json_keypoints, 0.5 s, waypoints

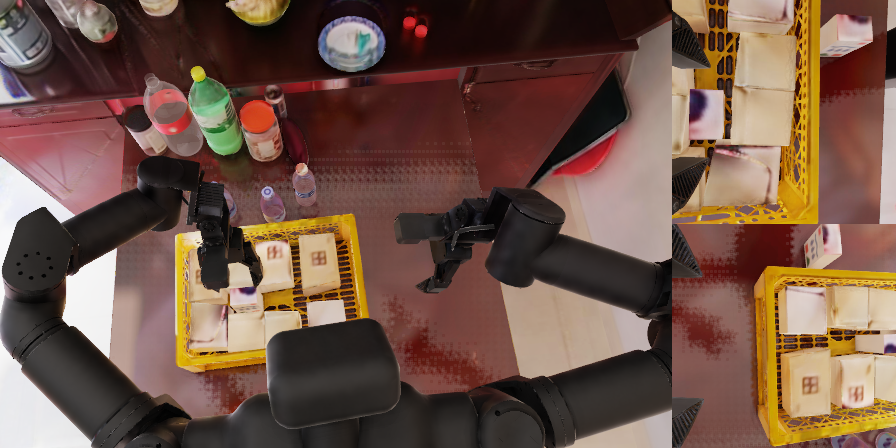R 312 -189 305, 0 34 -94, 100 0 0, 96. L 328 188 210, -34 -1 -94, -2 100 0, 75. Camera 17 -20 1313, 37 -2 -93, -9 -100 -2
{"right": {"points": [311.2, -229.7, 418.3, 253.7, -188.8, 305.3, 369.4, -188.9, 305.6]}, "left": {"points": [368.7, 188.2, 323.1, 327.2, 235.0, 210.2, 329.3, 140.1, 210.0]}}

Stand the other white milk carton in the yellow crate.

{"right": {"points": [311.2, -229.7, 418.3, 253.9, -188.8, 305.3, 369.2, -188.9, 305.6]}, "left": {"points": [249.0, 78.6, 276.2, 191.5, 121.6, 169.0, 197.3, 26.6, 170.0]}}
